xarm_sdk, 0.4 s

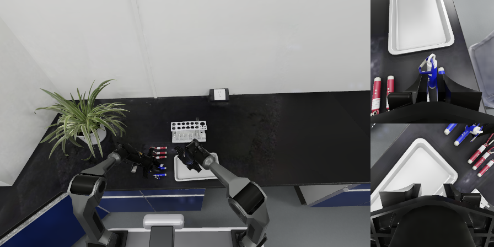R 334 -36 131, 23 18 -96, 65 70 29, 35. L 339 116 64, -2 -63 -78, -99 10 -6, 12. Camera -56 -58 921, 63 2 -77, 0 -100 -3
right.set_servo_cartesian([334.0, -35.7, 131.5, 163.0, 2.4, 136.2])
right.set_gripper_position(349)
left.set_servo_cartesian([339.1, 115.6, 63.7, -175.9, -38.5, -98.0])
left.set_gripper_position(120)

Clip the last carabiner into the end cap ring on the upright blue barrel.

right.set_servo_cartesian([331.9, -56.2, 136.7, 162.7, 2.1, 134.7])
right.set_gripper_position(421)
left.set_servo_cartesian([376.5, 146.0, 69.6, -170.2, -32.1, -95.6])
left.set_gripper_position(0)
